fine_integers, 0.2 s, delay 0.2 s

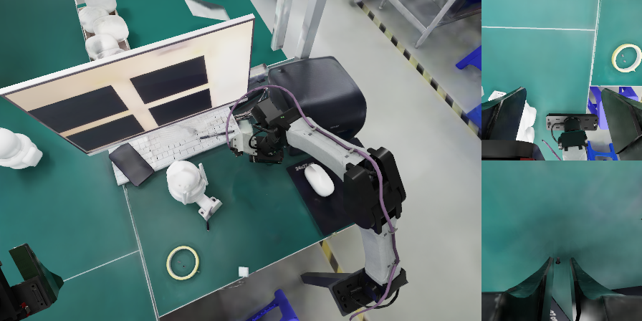R 442 -209 20, 10 26 -96, 94 -35 1, 18. L 282 354 303, 46 0 -89, 0 -100 0, 87. Camera 172 9 806, 36 -16 -92, -39 -92 1
44191,-20927,1969,-24353,-16965,-3517,1796,28185,35381,30321,30506,90,7350,8700

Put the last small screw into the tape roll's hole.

43706,-21298,1249,-24286,-17028,-3126,1798,28168,35360,30333,30499,83,7350,8700
